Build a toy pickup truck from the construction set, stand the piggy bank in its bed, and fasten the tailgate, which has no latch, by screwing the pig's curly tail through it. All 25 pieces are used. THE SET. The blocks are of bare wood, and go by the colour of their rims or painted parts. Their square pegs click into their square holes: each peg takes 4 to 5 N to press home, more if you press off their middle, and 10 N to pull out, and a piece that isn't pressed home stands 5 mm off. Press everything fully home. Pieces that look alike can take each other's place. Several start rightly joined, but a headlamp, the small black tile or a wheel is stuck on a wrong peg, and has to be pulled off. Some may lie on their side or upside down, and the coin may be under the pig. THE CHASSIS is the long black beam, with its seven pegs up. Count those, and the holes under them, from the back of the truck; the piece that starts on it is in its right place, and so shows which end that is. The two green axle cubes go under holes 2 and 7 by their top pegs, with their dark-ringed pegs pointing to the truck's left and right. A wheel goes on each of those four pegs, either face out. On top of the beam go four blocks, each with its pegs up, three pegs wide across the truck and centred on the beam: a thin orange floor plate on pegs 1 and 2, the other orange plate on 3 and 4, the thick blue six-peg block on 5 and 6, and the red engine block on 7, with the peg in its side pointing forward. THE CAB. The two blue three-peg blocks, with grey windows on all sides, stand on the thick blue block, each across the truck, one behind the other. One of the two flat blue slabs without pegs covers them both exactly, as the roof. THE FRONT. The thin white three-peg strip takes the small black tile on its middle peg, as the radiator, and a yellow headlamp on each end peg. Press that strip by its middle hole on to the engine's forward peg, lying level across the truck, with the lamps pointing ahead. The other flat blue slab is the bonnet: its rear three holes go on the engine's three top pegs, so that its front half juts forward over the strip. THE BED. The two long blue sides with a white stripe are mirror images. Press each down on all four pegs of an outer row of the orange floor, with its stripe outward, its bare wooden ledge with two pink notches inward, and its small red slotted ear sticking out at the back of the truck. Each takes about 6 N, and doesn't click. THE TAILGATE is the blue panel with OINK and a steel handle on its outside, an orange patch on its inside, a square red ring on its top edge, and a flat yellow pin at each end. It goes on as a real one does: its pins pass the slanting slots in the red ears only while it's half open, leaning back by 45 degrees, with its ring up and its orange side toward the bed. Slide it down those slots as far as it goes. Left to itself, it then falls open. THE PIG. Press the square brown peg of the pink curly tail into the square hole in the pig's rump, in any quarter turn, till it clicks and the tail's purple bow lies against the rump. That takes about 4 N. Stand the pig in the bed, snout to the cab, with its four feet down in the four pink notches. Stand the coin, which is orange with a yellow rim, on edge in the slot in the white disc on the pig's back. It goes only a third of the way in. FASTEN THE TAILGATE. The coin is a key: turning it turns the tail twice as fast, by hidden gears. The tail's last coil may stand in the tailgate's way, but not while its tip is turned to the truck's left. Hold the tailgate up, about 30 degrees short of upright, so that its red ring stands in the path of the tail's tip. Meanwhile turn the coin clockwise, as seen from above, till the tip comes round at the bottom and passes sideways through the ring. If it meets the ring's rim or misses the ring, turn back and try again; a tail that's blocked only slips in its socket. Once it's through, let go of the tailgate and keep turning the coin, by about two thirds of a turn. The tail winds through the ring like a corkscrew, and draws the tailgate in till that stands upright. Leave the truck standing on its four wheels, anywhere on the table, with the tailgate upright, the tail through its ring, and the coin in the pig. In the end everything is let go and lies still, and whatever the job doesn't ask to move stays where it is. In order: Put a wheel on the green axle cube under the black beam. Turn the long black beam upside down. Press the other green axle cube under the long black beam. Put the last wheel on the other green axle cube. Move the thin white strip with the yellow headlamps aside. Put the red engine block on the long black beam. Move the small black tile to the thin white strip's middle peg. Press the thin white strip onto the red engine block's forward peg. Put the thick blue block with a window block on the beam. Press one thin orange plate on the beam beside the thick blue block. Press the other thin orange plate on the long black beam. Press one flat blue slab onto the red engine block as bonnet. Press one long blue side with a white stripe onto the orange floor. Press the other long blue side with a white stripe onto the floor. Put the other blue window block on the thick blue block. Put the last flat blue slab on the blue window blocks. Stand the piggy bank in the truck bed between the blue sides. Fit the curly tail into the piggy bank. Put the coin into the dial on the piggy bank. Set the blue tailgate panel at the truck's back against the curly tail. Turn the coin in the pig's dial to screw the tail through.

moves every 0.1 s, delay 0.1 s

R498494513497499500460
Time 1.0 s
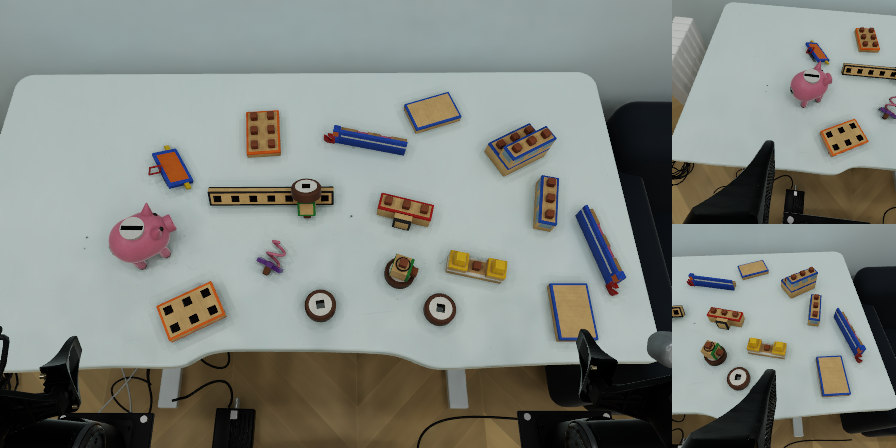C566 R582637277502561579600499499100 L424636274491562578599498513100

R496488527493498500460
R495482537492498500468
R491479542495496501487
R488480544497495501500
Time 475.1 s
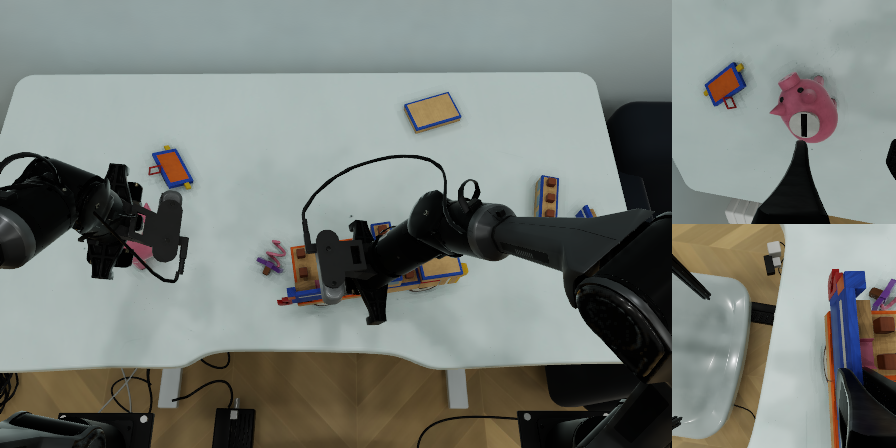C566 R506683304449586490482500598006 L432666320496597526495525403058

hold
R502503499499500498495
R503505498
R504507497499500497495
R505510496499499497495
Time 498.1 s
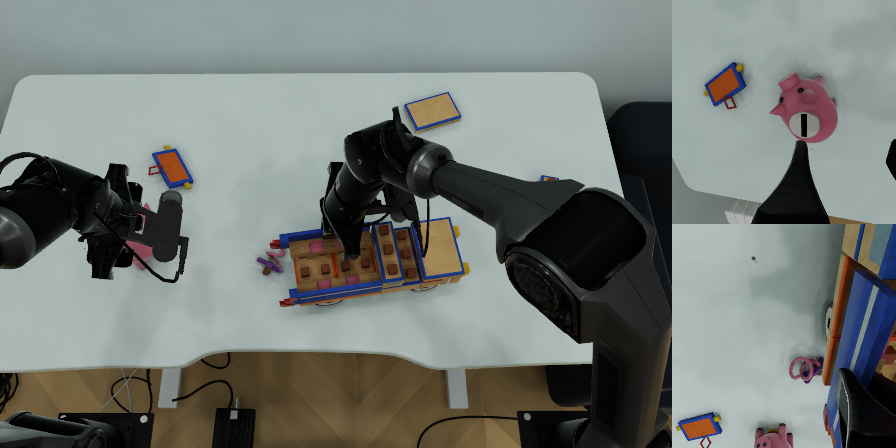C566 R499680328474597498517502401006 L432666320496597526495525403058

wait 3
R500502499499501501495
R499504498498503503495
R499504498498502503495
R500503498
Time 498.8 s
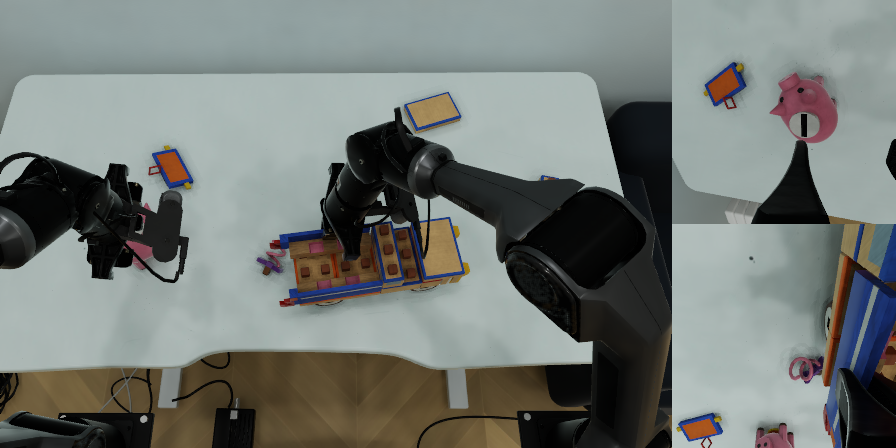C566 R499681328472596497515501401006 L432666320496597526495525403058

hold
hold
hold
hold
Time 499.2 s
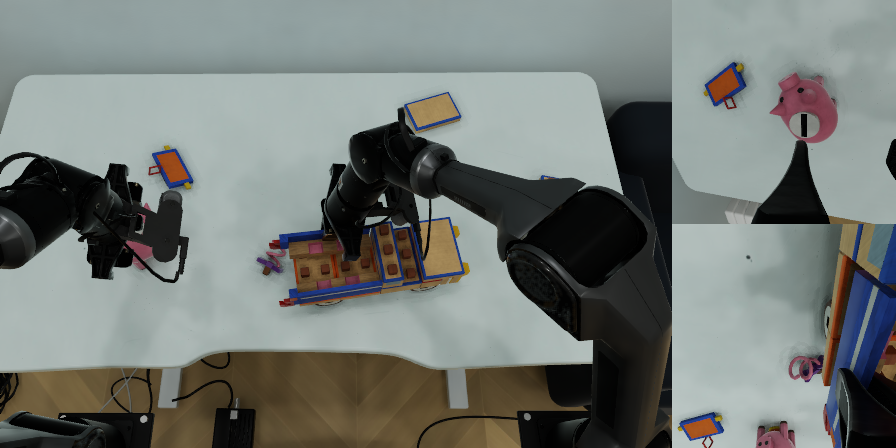C566 R499681328471596496515501401006 L432666320496597526495525403058

R499497498
R498494497499501501495
R498494497
R498494497
R499495498
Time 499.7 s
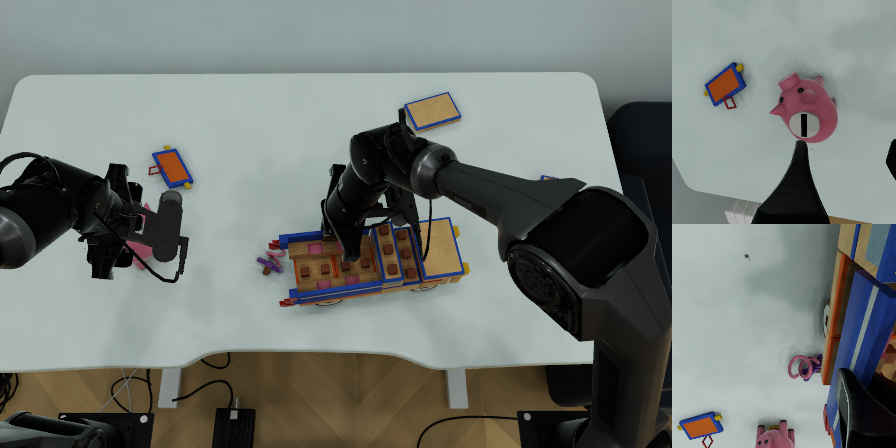C566 R499681327471596496514500401006 L432666320496597526495525403058

R499495499
R499495499
R499495499
R499495499
R499495499
R499495499
R499495500
R498496500
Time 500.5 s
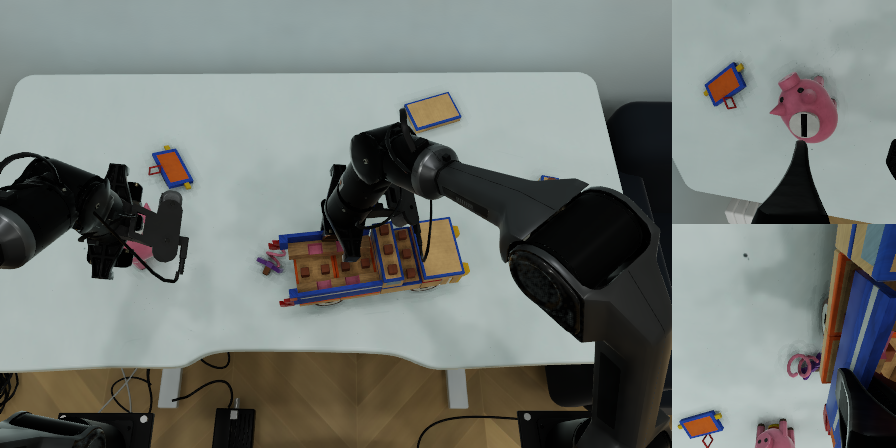C566 R499680327470595496514500401006 L432666320496597526495525403058

R499498500
R499498500
R499498500
R499498500
R499498500
R499498500
R499498500
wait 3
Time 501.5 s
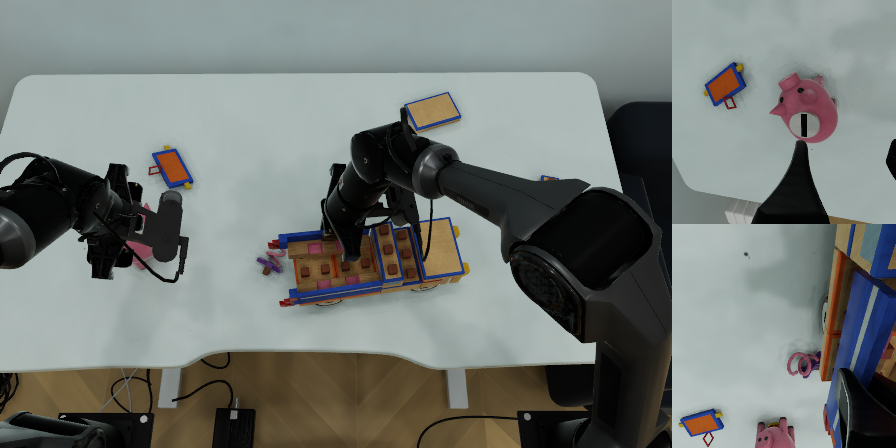C566 R499680327470595496514500401006 L432666320496597526495525403058

hold
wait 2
R502502502501498497495
R504503504502497495495
R504504503502497495495
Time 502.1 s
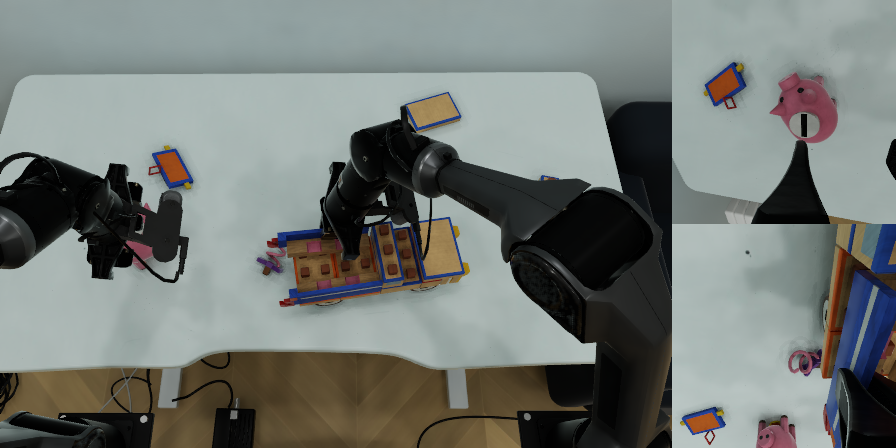C566 R499679328471596497514501401006 L432666320496597526495525403058

R504506501501497496495
R502507499500498497495
R502506498
R501506498
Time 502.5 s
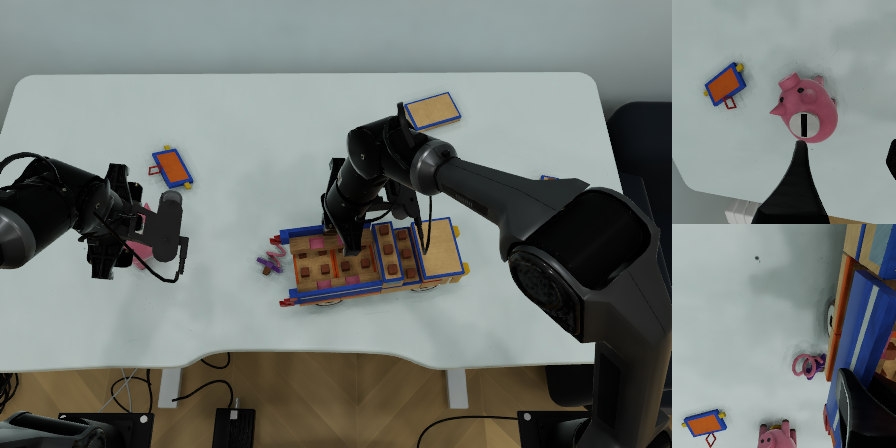C566 R499679329473596498516502401006 L432666320496597526495525403058

R501506498
R501506498
R501506498
R501506498
R501505499
R501503499
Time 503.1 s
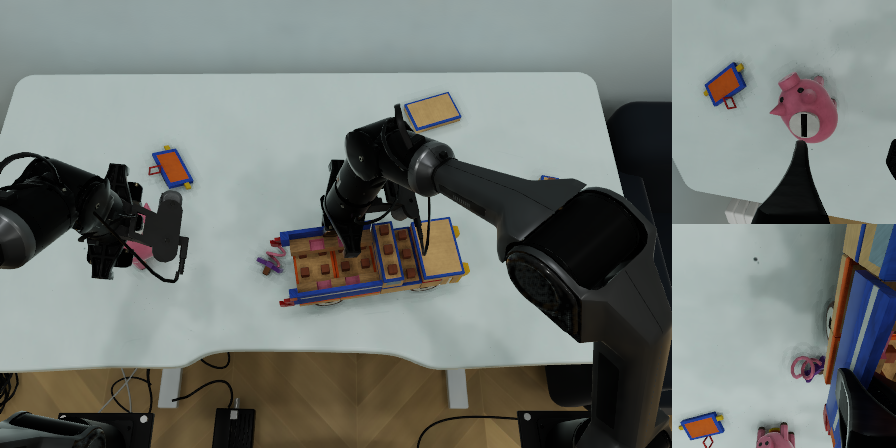C566 R500680328474597497517502401006 L432666320496597526495525403058

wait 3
R501502500
R501504500
R501506500
R502508500
R502507500
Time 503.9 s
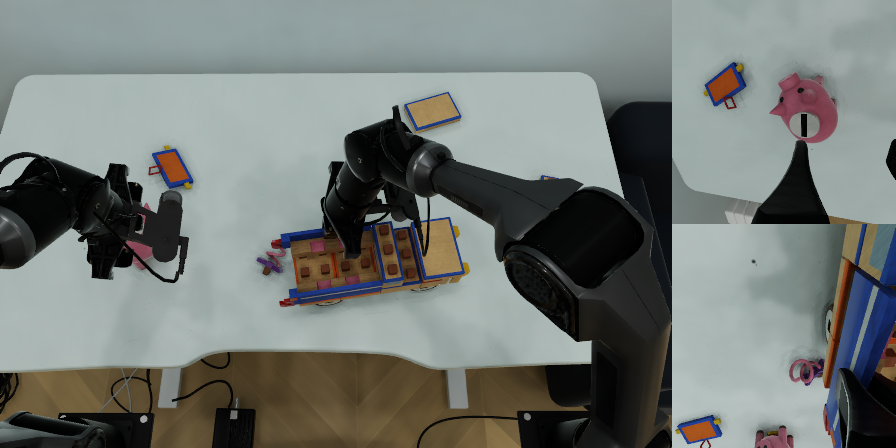C566 R500681328475597497517501401006 L432666320496597526495525403058

R502505500
R501503501
R501502501
R501502501
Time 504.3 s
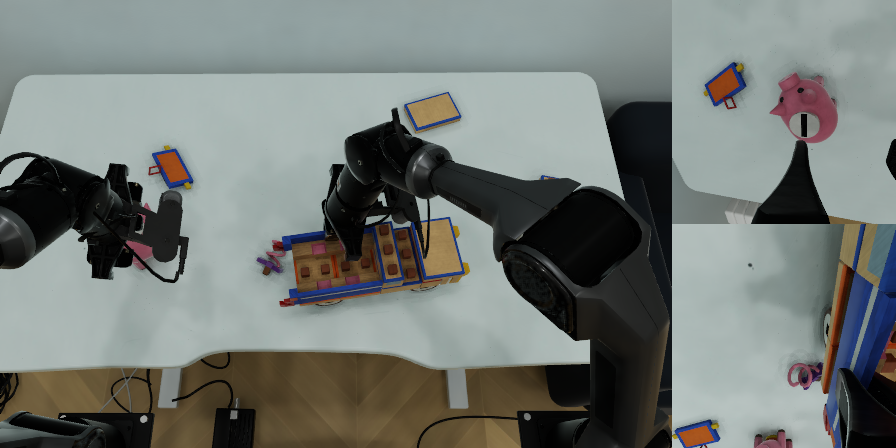C566 R500682328475597496517501401006 L432666320496597526495525403058

R501502501
R501502501
R500502501
hold
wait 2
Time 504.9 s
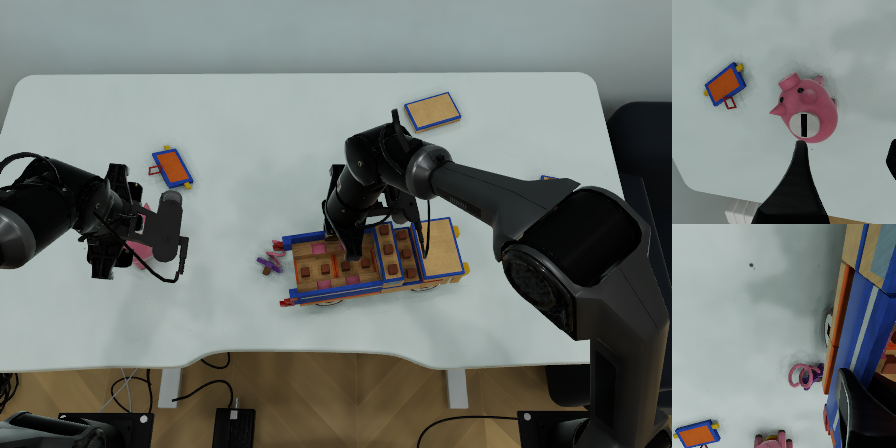C566 R500682328475597497517501401006 L432666320496597526495525403058

R502503499499499499495
R503506498
R504509496498499498495
R505512495498499498495
R507515493497499497495
R507514493497499497495
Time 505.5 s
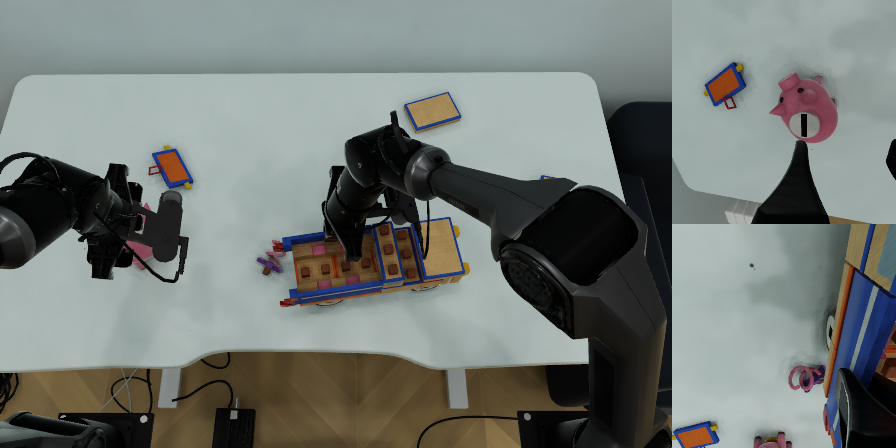C566 R500683328475597497517501402006 L432666320496597526495525403058

R509518492496499496495
R510518491496499496495
R511521490495499495495
R513525488495498494495
R514527487494498494495
R515526486494498493495
R516529485493498493495
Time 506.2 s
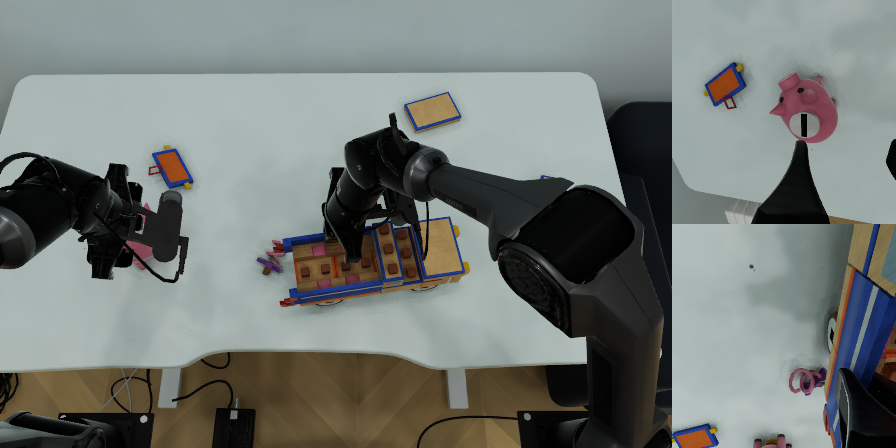C566 R500685328475597497518502402006 L432666320496597526495525403058

R518531483493498492495
R520534482492498491495
R521536481492498491495
R522538479491498490495
R522538480491498490495
R524541477490497489495
R500500500500500500495
hold
R503505497
R503506497
R502503497499500499515
R501500498499500499515
R502500498499500499511
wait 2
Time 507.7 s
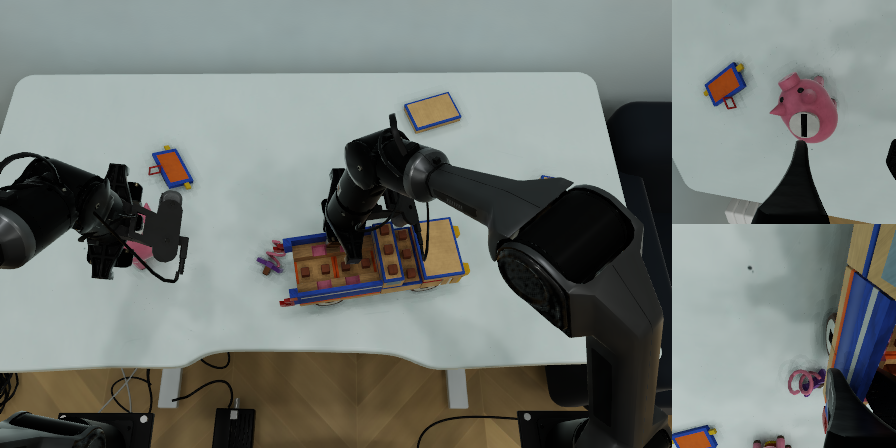C566 R500685328475597497518501402019 L432666320496597526495525403058

hold
R505485500
R509471501
R516462506501495500500
R521459513503489500500
R526469518506483499500
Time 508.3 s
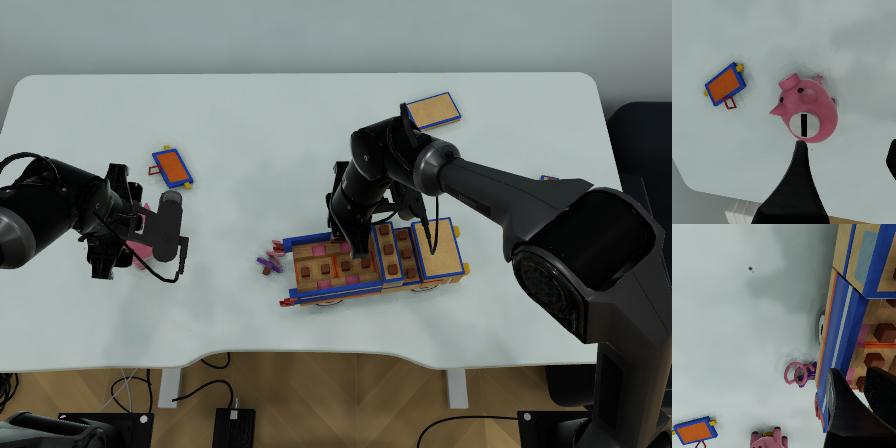C566 R503678328476597496520501402019 L432666320496597526495525403058

R527478520507479499500
R527487519507477498500
R527490519507476498500
R527491519507476498540
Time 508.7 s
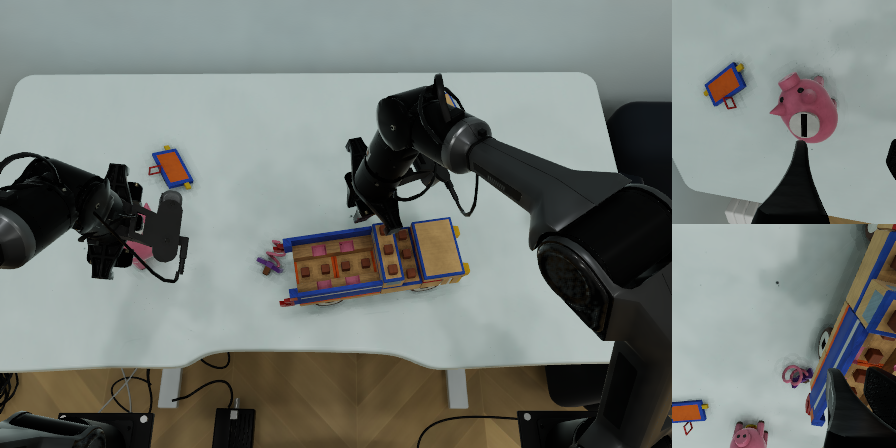C566 R511672333477597497541506409019 L432666320496597526495525403058

R527491519507476498540
R528492518507476498540
R528494517507476498540
R528495517507476498532
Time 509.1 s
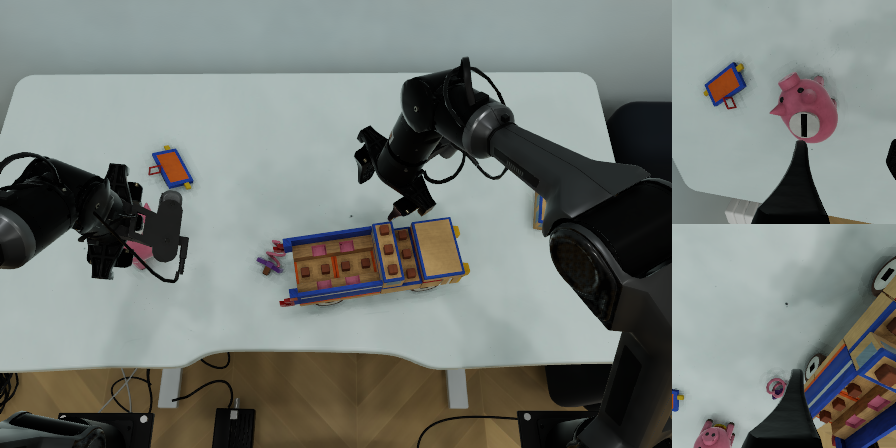C566 R520672339480598497566511425083 L432666320496597526495525403058

R528494517507476498516
R528494516506476498500
R528495516506476498500
R529496515506476498500
